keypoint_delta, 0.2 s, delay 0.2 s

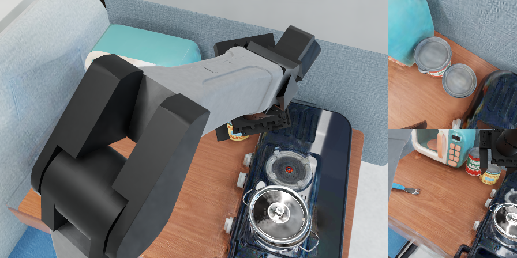R 93 558 401, -10 83 55, 98 -3 22, 74. Camera 649, 0 81 59, 100 0 0

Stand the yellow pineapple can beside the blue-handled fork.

R527510517471479502463486528
